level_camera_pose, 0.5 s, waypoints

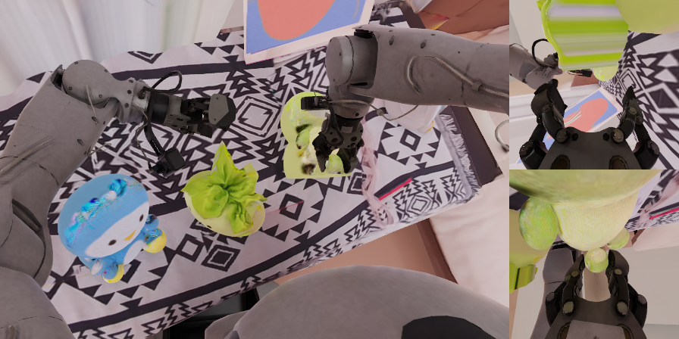R 361 722 200, 16 83 -53, 99 -10 14, 40. L 124 701 262, 98 19 -9, -19 98 1, 106. Camera 856, 25 94 24, 97 -26 0
R590681300516583447599490514040 L531675315598519491481598501106

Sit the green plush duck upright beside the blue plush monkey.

R592686283512599493599489509000
